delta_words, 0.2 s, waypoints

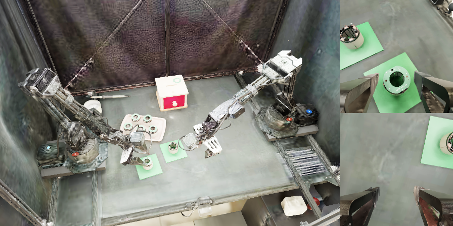R 141 944 610, -16 98 -8, -48 -1 88, 52. L -102 974 593, 70 71 -12, -17 0 -99, 52. Camera 1040, 0 75 66, 100 0 0

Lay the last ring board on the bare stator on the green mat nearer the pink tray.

R tipaway 0 open 1 L right 1 up 8 away 1 tipaway 0 open 1
